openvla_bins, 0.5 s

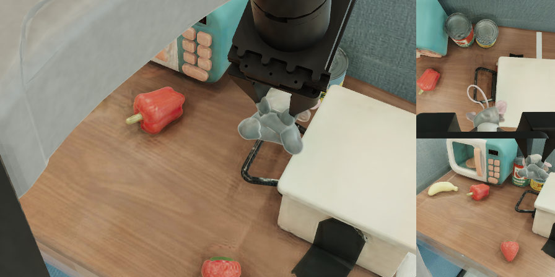R 61 -29 529, 15 26 95, 91 33 -24, 22. Camera 606, 0 -56 -83

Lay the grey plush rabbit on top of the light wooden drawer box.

175 132 133 128 138 143 38
